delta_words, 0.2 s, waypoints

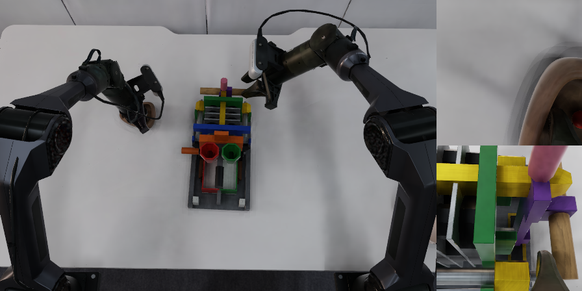R 70 724 454, -67 74 3, 5 0 100, 34. L -206 840 435, 15 98 9, 51 0 -86, 22. Camera 858, 0 92 38, 100 0 0

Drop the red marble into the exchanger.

R tipaway 0 close 1 L tipaway 0 close 1
